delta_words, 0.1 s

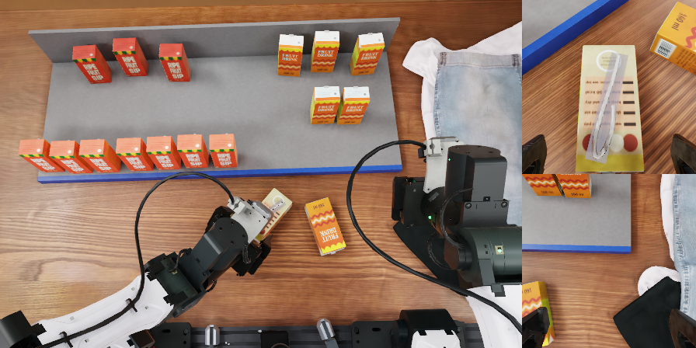R 242 692 205, -2 83 56, 100 0 3, 68. L -30 839 168, 46 70 54, 76 0 -65, 75. Camera 901, -2 95 31, 100 2 0

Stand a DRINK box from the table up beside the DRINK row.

R tipaway 0 open 1 L right 10 down 29 away 13 tipnear 1 tipleft 1 open 1
